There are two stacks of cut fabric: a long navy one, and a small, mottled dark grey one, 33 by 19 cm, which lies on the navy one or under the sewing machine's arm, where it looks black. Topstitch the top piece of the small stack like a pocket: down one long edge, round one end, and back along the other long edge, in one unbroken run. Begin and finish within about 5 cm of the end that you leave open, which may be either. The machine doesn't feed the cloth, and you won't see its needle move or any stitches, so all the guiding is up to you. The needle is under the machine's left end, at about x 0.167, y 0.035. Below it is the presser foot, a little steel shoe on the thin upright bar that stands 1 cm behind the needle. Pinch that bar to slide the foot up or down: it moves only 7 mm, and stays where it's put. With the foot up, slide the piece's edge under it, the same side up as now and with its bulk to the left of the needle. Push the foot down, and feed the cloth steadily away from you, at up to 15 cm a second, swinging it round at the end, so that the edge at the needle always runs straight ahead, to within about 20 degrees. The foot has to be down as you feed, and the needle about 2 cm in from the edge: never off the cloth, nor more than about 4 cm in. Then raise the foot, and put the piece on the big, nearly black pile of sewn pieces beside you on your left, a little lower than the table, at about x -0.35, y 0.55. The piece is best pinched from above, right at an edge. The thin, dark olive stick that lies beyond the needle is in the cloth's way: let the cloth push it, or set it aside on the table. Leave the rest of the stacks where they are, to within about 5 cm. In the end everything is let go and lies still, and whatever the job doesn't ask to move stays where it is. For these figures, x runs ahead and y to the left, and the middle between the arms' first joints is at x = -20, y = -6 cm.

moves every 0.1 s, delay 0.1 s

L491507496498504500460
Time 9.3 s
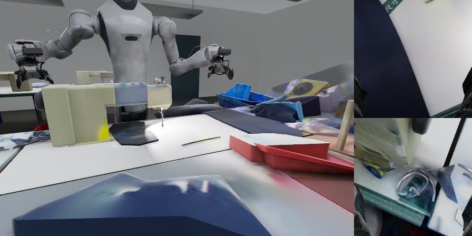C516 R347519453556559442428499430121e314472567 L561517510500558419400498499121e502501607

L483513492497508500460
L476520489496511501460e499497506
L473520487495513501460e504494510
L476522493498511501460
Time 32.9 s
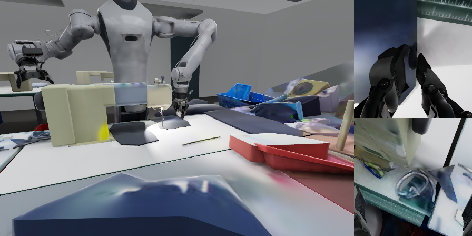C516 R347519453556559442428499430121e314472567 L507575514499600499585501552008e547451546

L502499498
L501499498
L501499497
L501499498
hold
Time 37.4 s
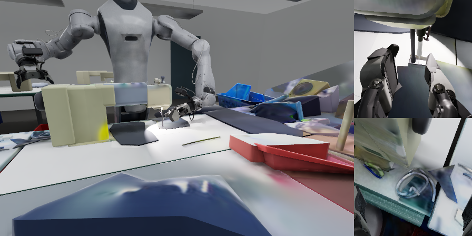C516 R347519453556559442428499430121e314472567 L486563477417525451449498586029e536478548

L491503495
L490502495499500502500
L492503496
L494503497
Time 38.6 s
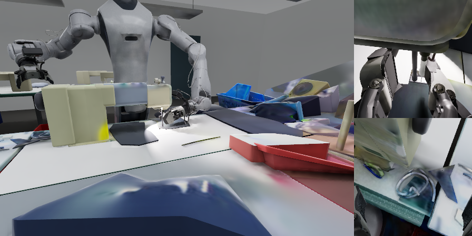C516 R347519453556559442428499430121e314472567 L480565473416521450449498586029e531483545

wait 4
L499500500500500500470
L499500500500500500470
L500500500500500500482
L500499500500500500493
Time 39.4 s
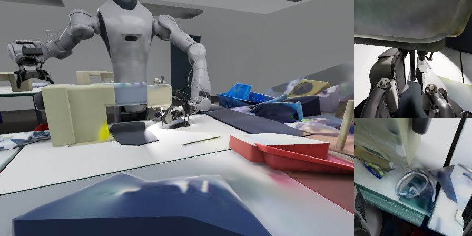C516 R347519453556559442428499430121e314472567 L479565473416521451449498586008e531483545

L500499500500500500493
L500499500500500500493
L500502500
L500504500
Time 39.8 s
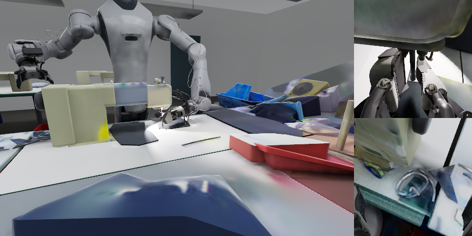C516 R347519453556559442428499430121e314472567 L479565473416521451449498586008e531483545

L500505500
L500505500
L500504500
hold
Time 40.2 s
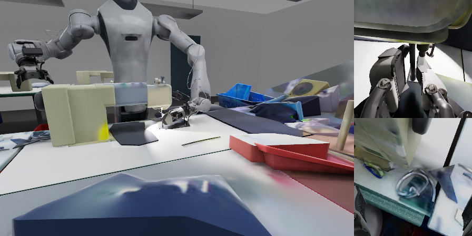C516 R347519453556559442428499430121e314472567 L479566473416521451449498586008e529484545

L500501500500500500523
L500501500500500500523
L500501500500500500518
hold
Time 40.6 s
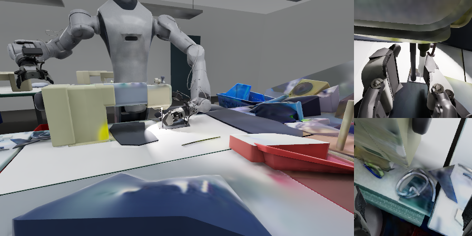C516 R347519453556559442428499430121e314472567 L479567473416521451449498586027e529485545

hold
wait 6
L511498507502501497500
L522495515503502495500
L531492519504505491500
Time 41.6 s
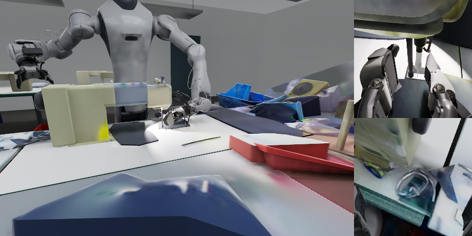C516 R347519453556559442428499430121e314472567 L482566475416524452450498587029e531483546

L530492521505507490500
L523492516503506492500
L517495515503508491500
L513497517505512489500
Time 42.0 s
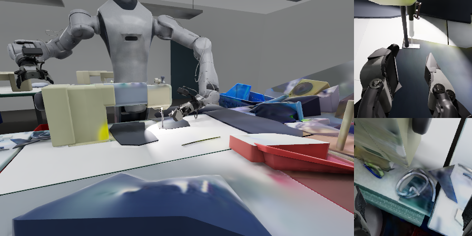C516 R347519453556559442428499430121e314472567 L492565483415537461458498591029e540473549

L513496516504513487500
L512496515503514487500e510481502
L511496515502514488500e508483502
L510495512501513488500
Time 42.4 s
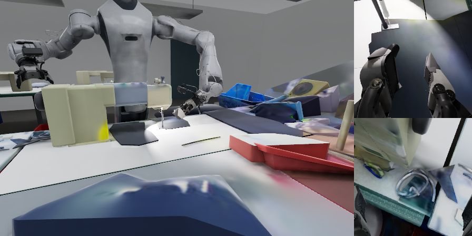C516 R347519453556559442428499430121e314472567 L497564491418554481476498597029e544465549

L510495514501513488500
L510496515501514488500
L510497514500514487500
L508497513499514487500
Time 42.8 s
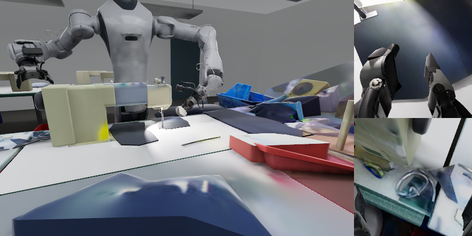C516 R347519453556559442428499430121e314472567 L502564498427568497495499600029e546459549

L507497512499514488500
L506498511499515489500
L504499509498515489500
L503500508497515489500
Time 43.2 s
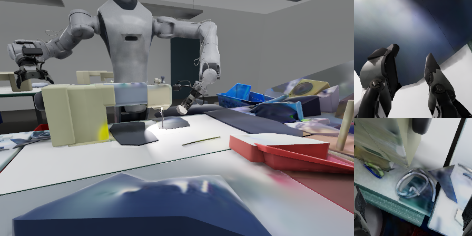C516 R347519453556559442428499430121e314472567 L505564503441580510516499599029e547453548

L501500508496515490500
L501500507496516490500e497484489
L501500507496516490500e497483488
L503500506495516489500
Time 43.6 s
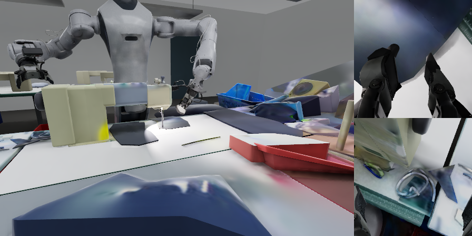C516 R347519453556559442428499430121e314472567 L506564506456588517537500593029e546448545

L502500507495515490500
L500500507495515491500
L501501507494516491500
L501501507493516492500
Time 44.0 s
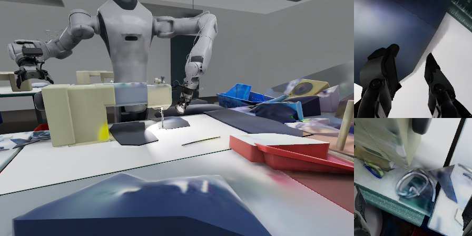C516 R347519453556559442428499430121e314472567 L507565508474595518556500583029e546444543

L500501507493515492500e497488494
L500502507492515492500e497489493
L500505507492515493500
L499507507493514494500
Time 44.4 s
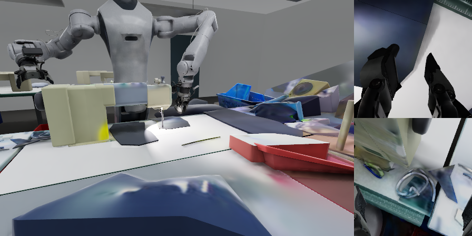C516 R347519453556559442428499430121e314472567 L508566511489599511573501568029e545441541

L499505505495509496500
L498504505497506498500
L498505504497505498500
L498506504496505497500
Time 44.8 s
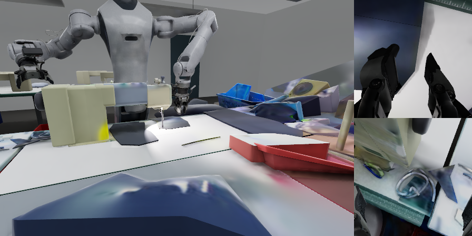C516 R347519453556559442428499430121e314472567 L508568512495600505581501559029e545441541

L498506504496506498500e496500494
L498506505497506498500e496499493
L500504503498504498500
hold
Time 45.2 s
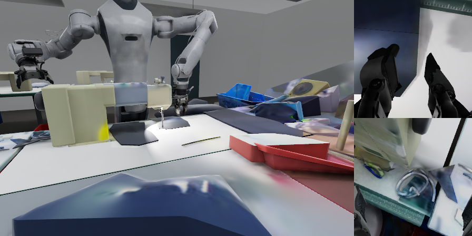C516 R347519453556559442428499430121e314472567 L507570513499600500585501552029e544442539

hold
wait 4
L500503500
L500506500
L501507500
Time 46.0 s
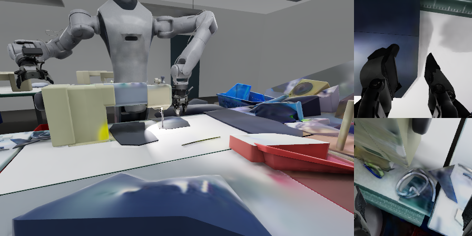C516 R347519453556559442428499430121e314472567 L507571513499600500586501552029e544442539

L501507500
L500506500
L500506499
L500506498
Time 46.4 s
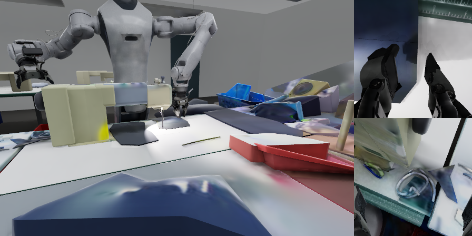C516 R347519453556559442428499430121e314472567 L507574514499600500586501551029e543444538

L501503498
hold
L500500499499501500470
L500500499499501500470
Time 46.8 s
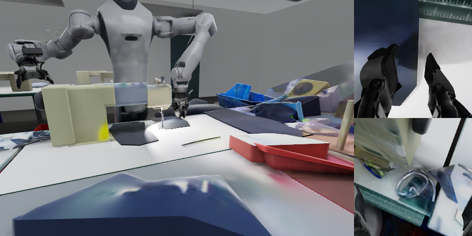C516 R347519453556559442428499430121e314472567 L507575514499600500586501551024e543445538

L501500500500500500482
L501500500500500500492
L500500500500500500492
L500500499500500500492
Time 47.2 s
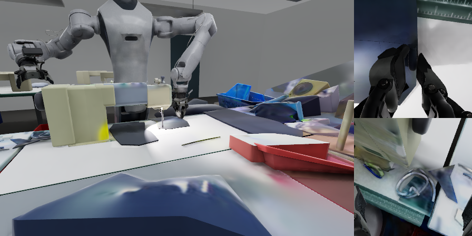C516 R347519453556559442428499430121e314472567 L507575513499600499586501551009e543445538

L501500499
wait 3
L499500496500498500492
L498500491500495500492
L499500485500494500492
L500500482500494500492
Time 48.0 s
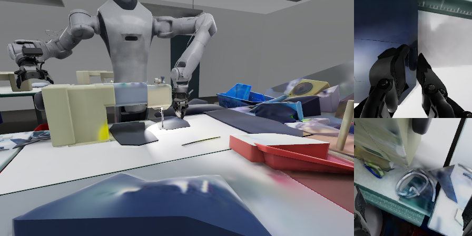C516 R347519453556559442428499430121e314472567 L507575511499600499584501555009e542445537

L504500478500496500492
L507500476
L510500474
L511499472
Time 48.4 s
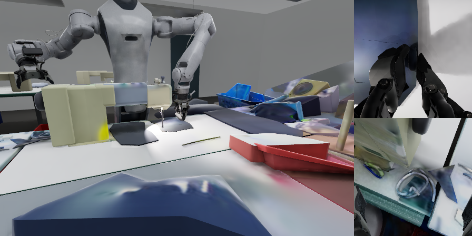C516 R347519453556559442428499430121e314472567 L509575503499600500581501559009e540446534

L513499468499504499492
L514499465499509499492
L511500476499507499492
L511500477500507499492
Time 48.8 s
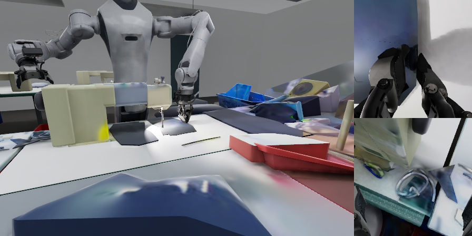C516 R347519453556559442428499430121e314472567 L513575491499600499585501553009e536445529

L512500472500511500492
L512499470499510499492
L512500474500505499492
L510501475
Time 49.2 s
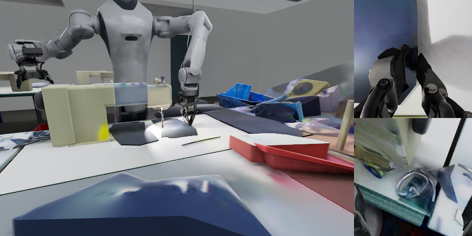C516 R347519453556559442428499430121e314472567 L517575481499600499591501542009e531446524

L511501474
L510501475
L510501475
L510501475
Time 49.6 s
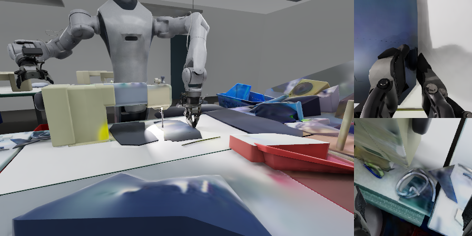C516 R347519453556559442428499430121e314472567 L522575470499600500591501541009e527449520

L509501475
L509501474
L509502475
L510502475
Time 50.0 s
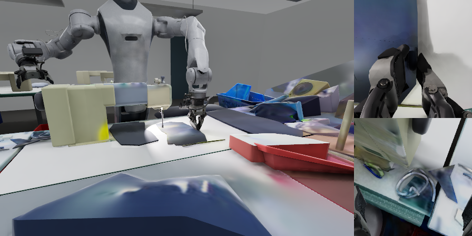C516 R347519453556559442428499430121e314472567 L526574460499600500591501541009e521454517

L511502485500497500492
L513502494500493499492
L512502514500486500492
L511502528500481500492
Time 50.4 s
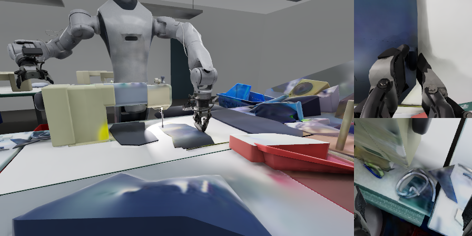C516 R347519453556559442428499430121e314472567 L531575455500600499588500548009e517460517

L509500536500480501492
L505499535500481501492e536486526
L501499536500481502492e534490530
L498499535499480502492
